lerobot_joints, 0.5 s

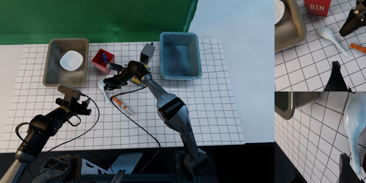R joints 29 139 -117 48 66 0, 378 107 65, -17 69 -71, 16 -69 -71, 24. L joints -19 60 -48 -2 41 3, 274 189 205, 59 -24 -77, -37 -93 0, 42. Camera 73 -32 878, 33 -2 -94, -3 -100 1
{"right_j1.pos": 28.7, "right_j2.pos": 139.2, "right_j3.pos": -117.1, "right_j4.pos": 48.2, "right_j5.pos": 65.6, "right_j6.pos": -0.1, "right_grip.pos": 24, "left_j1.pos": -19.3, "left_j2.pos": 59.9, "left_j3.pos": -47.6, "left_j4.pos": -2.3, "left_j5.pos": 41.2, "left_j6.pos": 2.7, "left_grip.pos": 42}

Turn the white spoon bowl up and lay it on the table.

{"right_j1.pos": 30.6, "right_j2.pos": 142.0, "right_j3.pos": -115.1, "right_j4.pos": 50.2, "right_j5.pos": 61.0, "right_j6.pos": -2.6, "right_grip.pos": 24, "left_j1.pos": -19.3, "left_j2.pos": 59.9, "left_j3.pos": -47.6, "left_j4.pos": -2.3, "left_j5.pos": 41.2, "left_j6.pos": 2.7, "left_grip.pos": 42}
